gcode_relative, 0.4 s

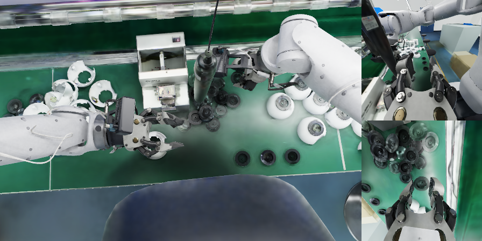R 478 -165 53, 7 34 -94, 98 -19 0, 40. L 305 5 218, -10 -99 10, -99 10 0, 37. Camera 185 10 904, 21 -1 -98, -7 -100 0

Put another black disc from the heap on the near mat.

T1 G91 G1 X-41.2 Y-26.3 Z3.8 A-0.1 B0.1 C-17.0 S29.3
T2 G91 G1 X0.0 Y0.0 Z0.0 A0.0 B0.0 C0.0 S37.1
